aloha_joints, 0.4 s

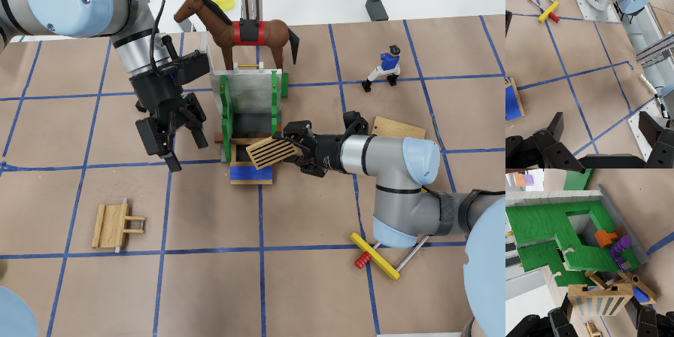R joints 88 -65 133 -193 -41 56, 525 -59 118, 40 74 -53, -44 -35 -83, 64. L joints -95 -111 -78 -122 71 108, 433 115 261, -65 -28 -71, -75 36 55, 87. Camera 175 -20 791, 40 4 -91, -2 -100 -5
[-1.658, -1.936, -1.358, -2.131, 1.232, 1.881, 1.00, 1.531, -1.142, 2.313, -3.365, -0.710, 0.972, 0.73]

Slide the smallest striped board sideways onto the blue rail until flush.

[-1.658, -1.936, -1.357, -2.131, 1.232, 1.881, 1.00, 1.446, -1.184, 2.296, -2.924, -0.770, 1.161, 0.28]
